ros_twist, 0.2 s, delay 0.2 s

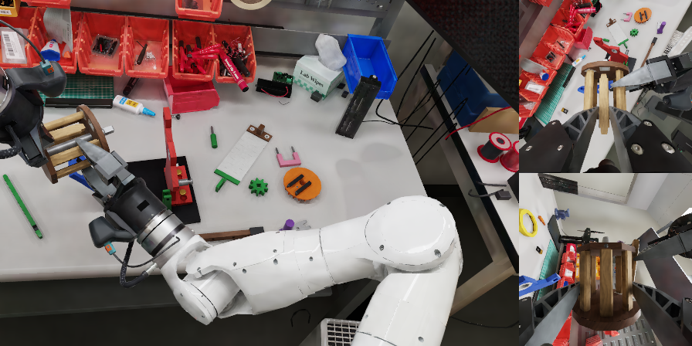R 430 163 268, 59 77 24, -20 -15 97, 70. L 404 212 329, 40 -13 -91, -77 -59 -25, 14. Camera -15 -8 858, 60 -15 -79, 0 -98 18

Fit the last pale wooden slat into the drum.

right_twist: {linear: {x: 0.000, y: 0.000, z: 0.000}, angular: {x: 0.00, y: 0.00, z: 0.00}}
right_gripper: {position: 0.029}
left_twist: {linear: {x: 0.013, y: -0.010, z: 0.002}, angular: {x: 0.00, y: 0.04, z: -0.05}}
left_gripper: {position: 0.000}
